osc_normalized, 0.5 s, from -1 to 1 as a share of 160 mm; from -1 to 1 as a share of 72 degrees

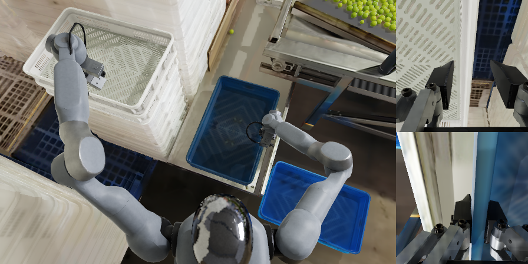R 551 -253 98, 13 -4 -99, 34 94 0, 10. L 547 529 658, 10 26 -96, -95 30 -2, 43. Camera 4 0 1534, 38 9 -92, 3 -100 -8

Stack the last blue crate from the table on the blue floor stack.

[-0.241, -0.221, 0.170, 0.000, -0.002, -0.047, 1.00, 0.000, 0.000, 0.000, 0.000, 0.000, 0.000, 0.10]
